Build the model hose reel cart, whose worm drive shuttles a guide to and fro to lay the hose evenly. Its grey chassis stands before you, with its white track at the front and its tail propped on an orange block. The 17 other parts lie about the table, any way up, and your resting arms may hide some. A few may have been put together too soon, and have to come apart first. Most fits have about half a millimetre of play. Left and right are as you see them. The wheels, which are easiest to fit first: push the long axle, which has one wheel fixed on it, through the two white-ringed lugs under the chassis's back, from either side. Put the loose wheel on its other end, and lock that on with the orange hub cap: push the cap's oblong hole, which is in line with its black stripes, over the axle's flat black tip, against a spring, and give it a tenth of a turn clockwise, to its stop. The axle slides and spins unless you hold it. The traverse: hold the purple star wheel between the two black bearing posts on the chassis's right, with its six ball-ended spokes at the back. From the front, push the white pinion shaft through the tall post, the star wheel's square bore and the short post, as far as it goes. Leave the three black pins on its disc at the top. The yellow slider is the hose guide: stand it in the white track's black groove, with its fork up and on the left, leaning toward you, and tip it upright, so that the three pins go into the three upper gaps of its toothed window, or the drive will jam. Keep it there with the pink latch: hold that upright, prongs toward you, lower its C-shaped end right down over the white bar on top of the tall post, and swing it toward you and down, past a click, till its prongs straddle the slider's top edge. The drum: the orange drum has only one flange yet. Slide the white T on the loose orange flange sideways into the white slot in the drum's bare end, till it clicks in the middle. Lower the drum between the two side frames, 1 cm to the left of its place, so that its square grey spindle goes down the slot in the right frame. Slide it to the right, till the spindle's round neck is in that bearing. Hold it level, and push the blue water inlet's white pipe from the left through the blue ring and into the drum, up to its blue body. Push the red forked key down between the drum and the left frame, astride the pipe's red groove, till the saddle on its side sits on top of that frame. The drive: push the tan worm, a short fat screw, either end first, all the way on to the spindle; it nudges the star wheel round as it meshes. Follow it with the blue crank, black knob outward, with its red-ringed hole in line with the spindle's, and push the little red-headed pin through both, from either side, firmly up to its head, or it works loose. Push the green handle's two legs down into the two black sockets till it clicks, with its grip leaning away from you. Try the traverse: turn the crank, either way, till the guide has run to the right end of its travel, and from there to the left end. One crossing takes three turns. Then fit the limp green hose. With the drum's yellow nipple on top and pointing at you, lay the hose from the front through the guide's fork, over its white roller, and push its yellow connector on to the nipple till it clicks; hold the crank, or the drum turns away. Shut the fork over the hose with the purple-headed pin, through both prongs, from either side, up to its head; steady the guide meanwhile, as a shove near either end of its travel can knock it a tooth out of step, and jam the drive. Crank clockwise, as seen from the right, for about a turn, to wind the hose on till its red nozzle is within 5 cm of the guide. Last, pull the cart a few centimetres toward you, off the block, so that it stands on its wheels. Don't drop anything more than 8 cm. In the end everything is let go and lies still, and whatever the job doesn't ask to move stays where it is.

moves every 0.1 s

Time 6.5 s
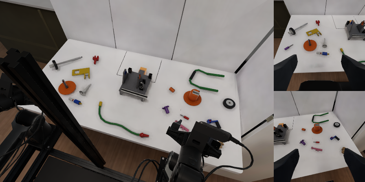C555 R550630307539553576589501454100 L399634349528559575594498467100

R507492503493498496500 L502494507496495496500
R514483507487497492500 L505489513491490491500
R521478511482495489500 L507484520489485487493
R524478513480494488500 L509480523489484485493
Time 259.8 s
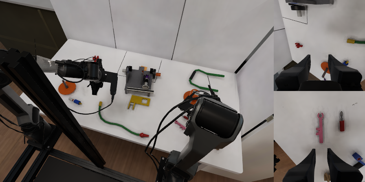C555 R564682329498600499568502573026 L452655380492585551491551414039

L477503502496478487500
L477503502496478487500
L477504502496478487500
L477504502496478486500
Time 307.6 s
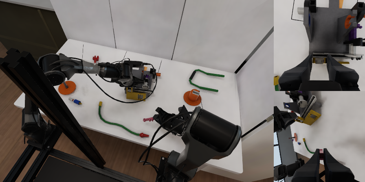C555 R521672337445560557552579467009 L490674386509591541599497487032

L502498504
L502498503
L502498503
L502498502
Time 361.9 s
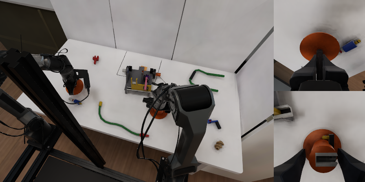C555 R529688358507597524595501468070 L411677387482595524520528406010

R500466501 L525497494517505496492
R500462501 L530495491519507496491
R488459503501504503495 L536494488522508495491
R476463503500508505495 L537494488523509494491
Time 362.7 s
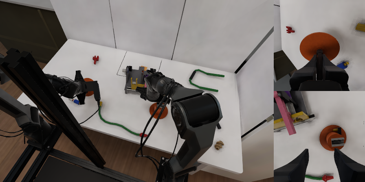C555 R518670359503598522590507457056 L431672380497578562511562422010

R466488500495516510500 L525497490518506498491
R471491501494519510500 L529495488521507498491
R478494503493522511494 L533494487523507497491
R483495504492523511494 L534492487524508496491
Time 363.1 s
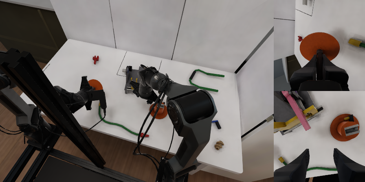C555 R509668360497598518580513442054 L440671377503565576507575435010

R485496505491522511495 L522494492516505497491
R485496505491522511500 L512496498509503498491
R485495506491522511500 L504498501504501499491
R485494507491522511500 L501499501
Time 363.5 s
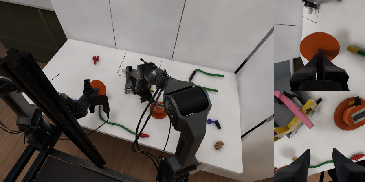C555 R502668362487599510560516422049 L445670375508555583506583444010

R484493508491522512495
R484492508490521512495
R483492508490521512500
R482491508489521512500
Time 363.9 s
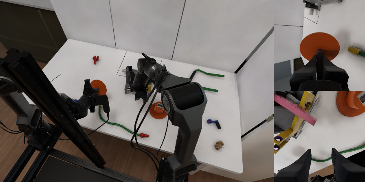C555 R497667364477597505539514409045 L446670375509554584506584445010

R482490508489521513500
R481489509488520513500
R481488510488520513494
R481487510488519513494
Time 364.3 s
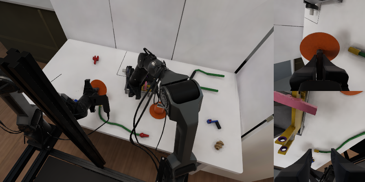C555 R490665367465594500517506402041 L446670375509554584506584446010

R481486510487519513495
R481485511487518514500
R479486511486518514500
R477487510486517515500
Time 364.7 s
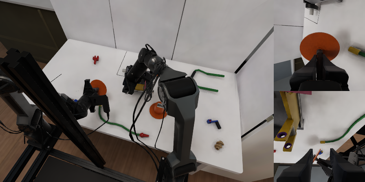C555 R484662371454589497499496400037 L446670375509554584506584446010

R475489509486517515493
R474490508486516516493
R472492508486515516492
R471493508486514515495
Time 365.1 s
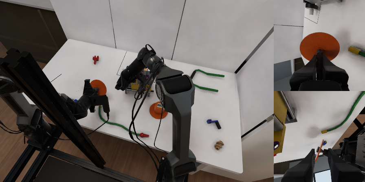C555 R474661374439579494481478404028 L446670375509554584506584446010

R479493506490510511500
R481493505491509510495
R482492506491509510495
R482493507491509510500
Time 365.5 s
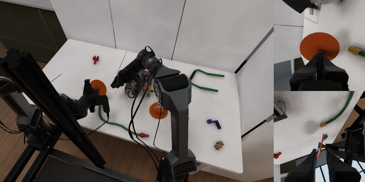C555 R469661375431572493473465410022 L446670375509554584506584446010

R487493505494507508500
R488493504495506507500
R489492505496505506500
R489494505495506506500
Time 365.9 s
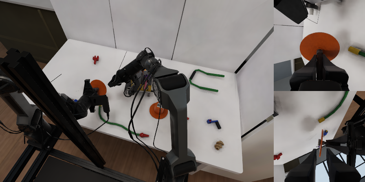C555 R466661376427568493470459414022 L446670375509554584506584446010

R489494505495506507500
R489493506495506507500
R490493505495505506500
R493493504497503504500
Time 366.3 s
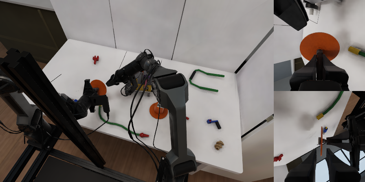C555 R463661378423563494467452419022 L446670375509554584506584446010

R495493503499502503500
R497492502
R497492502
R497493501
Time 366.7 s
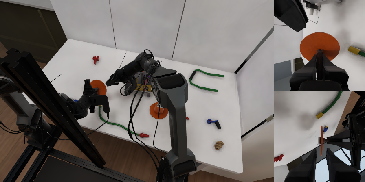C555 R462661378423563494467452419022 L446670375509554584506584446010

R498493501
R498494501
R499495501
R499496500
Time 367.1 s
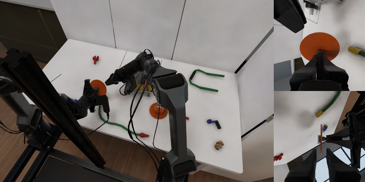C555 R462660379422562495467451419022 L446670375509554584506584446010

R500497500
R500498499
R500498499
R500498499
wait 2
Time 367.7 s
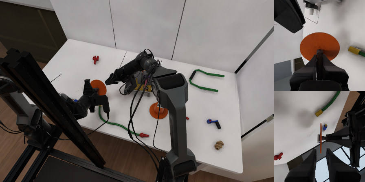C555 R462660379421562495467451419022 L446670375509554584506584446010

hold
hold
R495504499499499500500
R492507499498499500500
R491509499
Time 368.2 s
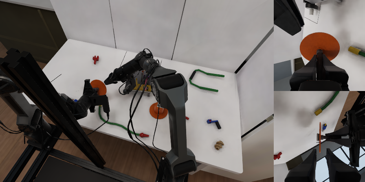C555 R460660379421561495468451419022 L446670375509554584506584446010

R491512498497499500500
R492513499
R492512499
R492511499
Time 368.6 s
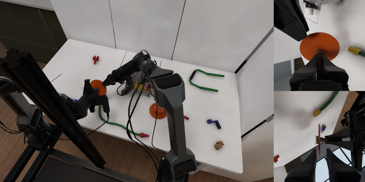C555 R458662378421561492469449420022 L446670375509554584506584446010

R492511500
R493511502
R496510503
R498508503
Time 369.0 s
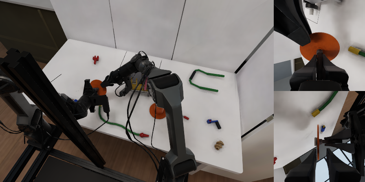C555 R456663377421561491469449420022 L446670375509554584506584446010

R499507503
R500506503
R500506503500501499478
R500506503500501499478
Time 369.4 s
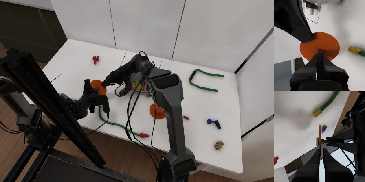C555 R456664378421561493468449420009 L445670375509554584506584446010

R499505500499500500491
R498503498
R499502498
R499502498
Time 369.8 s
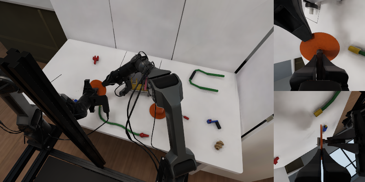C555 R456664379421561493468449420003 L445670375508554584505584446010

R500502498
R500502498
R500501498
R500501498
R500501498
R500501498
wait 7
L501499501500500500514
L501499501500500500509
L501500501500500500506
R500498502
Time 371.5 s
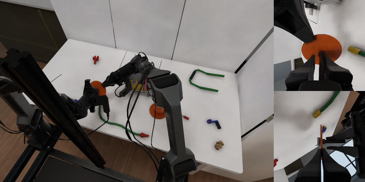C555 R456665378421561491469448421003 L446670375509554584505584445019

R500498502
R501498502
R500499502 L499495491
R500499502 L498489483
R500499502 L496485477
R501499503 L495483474
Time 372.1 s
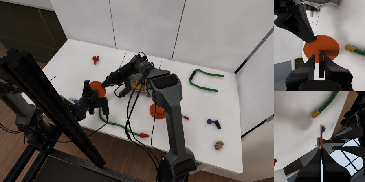C555 R455665377421560491469448421003 L446667370510554584505584446019

R502500504 L494489482
R502500504 L495494490
R502500504 L495499496
R501500503 L496500498
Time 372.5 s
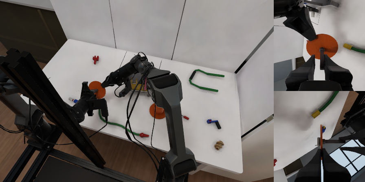C555 R455665377421561491469448420003 L446664367510553584505584446019

R501499502 L496501498
L496501498
L497501498
L497501499
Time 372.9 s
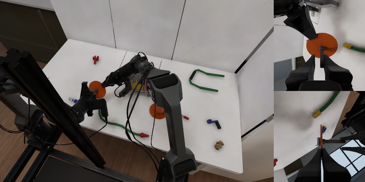C555 R455665377421561491469448420003 L445664367509553584506584446019

L498501499
L498501500
L498501500
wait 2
R509487504504499499497 L500499501494500500507
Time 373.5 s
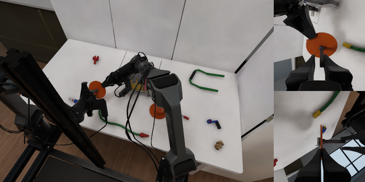C555 R455665377421561492469449420004 L445664367509554584506584446020

R517476507508498498497 L502497502489500501507
R523468510510497497497 L504497502485501501500
R527465505514494497497 L512493499481505498507
R528465497517491496497 L520489497479509495507
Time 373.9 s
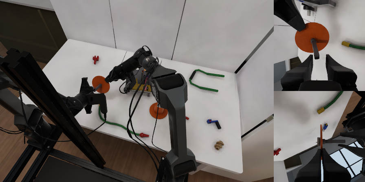C555 R461657380423564496470458415003 L445662367509563577504577436028

R530465493520490495497 L529499489478512494507
R531467489521489494497 L536510482478513494500
R528474487518490493497 L539518476480513493500
R526479487516491494497 L539523474481511492500
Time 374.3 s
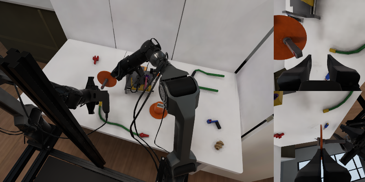C555 R470645378427568503478481404003 L453664363519579558500559419034

R522483489513492494497 L536524475483509493500
R522484488513492494497 L537524475484509493500
R523484488513492494497 L538523475484508492500
R522485488513492494497 L537520476485508491500
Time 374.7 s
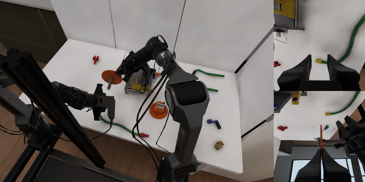C555 R478637374431572509486500401003 L463673354528587540495543410034

R523486487513492493497 L539518475484507490500
R523486486513492493497 L541517475483507488500
R522488486512493493497 L539515477485506489500
R523487485513492492497 L541513478485505487506
